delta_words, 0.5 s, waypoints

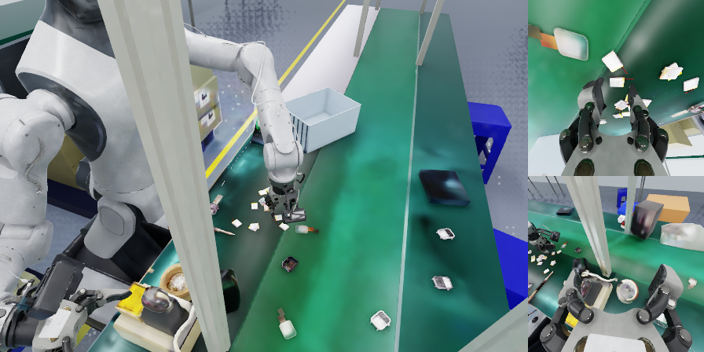R -228 513 190, 96 27 2, 1 2 -100, 121. L 52 775 669, 0 100 0, -98 0 -21, 39. Camera 803, 0 67 74, 100 0 0

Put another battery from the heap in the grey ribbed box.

L down 15 away 1 cw 2 close 39
